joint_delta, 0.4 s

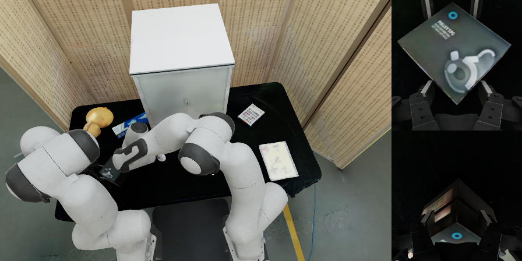R joints 34 31 22 -118 28 162 58, 356 299 84, -8 42 -90, -98 -22 -1, 56. L joints 2 11 38 -146 -45 124 111, 327 415 81, 9 -56 -82, -98 -19 1, 56. Camera -158 -39 1191, 52 -4 -85, -11 -99 -2

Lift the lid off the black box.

R507452499488506465531500 L491402511464565485429500
